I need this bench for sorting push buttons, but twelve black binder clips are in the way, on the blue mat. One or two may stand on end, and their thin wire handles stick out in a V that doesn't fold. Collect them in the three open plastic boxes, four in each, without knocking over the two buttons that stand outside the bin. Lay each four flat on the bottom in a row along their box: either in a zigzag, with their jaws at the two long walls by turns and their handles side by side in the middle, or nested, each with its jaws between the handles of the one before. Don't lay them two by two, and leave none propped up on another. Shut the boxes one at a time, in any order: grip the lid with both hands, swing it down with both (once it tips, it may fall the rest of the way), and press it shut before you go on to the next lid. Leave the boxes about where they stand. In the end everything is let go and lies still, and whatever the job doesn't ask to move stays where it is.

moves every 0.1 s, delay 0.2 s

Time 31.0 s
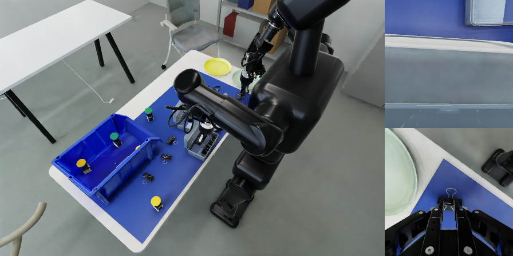C554 R576735486502599510503490599021e597613487 L513734403491599512544493590021e497616373

R500500499499500500493 L500500500e497503496
L499501499
L498500499
R500485500
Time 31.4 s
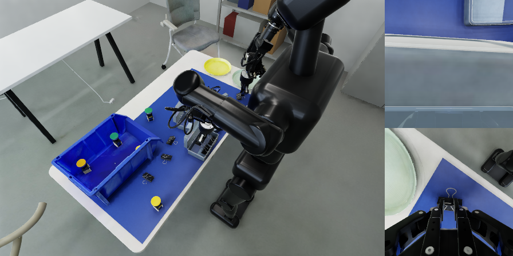C554 R576735485502599510503490599021e597612487 L514734403491599512544493589030e497617372

R500471500
R495465494500490501490 L500480498
R492467487499481500490 L501459496
R487474475498473499490e488472487 L494459486501513502500
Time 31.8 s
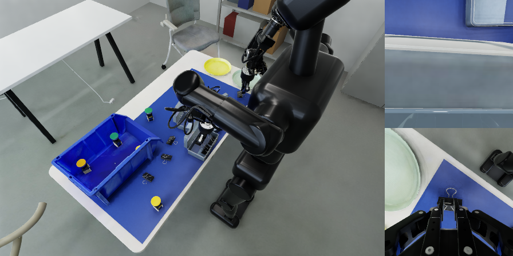C554 R576728485502599510500490600020e599607486 L514733402491599511544493590030e496615371

R483479470498468499490e477475484 L487470474501525504500
R484484467498465498490 L482483462500531504508
R485486469498465499490 L479490461501534505508
R485489469498466499490 L474495462501534505506
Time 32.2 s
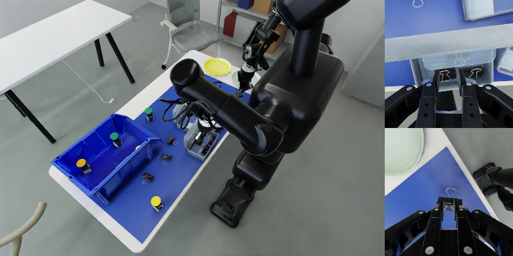C554 R570719475500600508461493592020e595598482 L511720394491599514565495576031e496602365

R484490469498466499490e475484478 L471497466501533505500
R484492469498465500490e474485476 L464500476501533507500
R486493472499465500504 L461503483500533507500
R486496472500465500490 L457504490501533508500
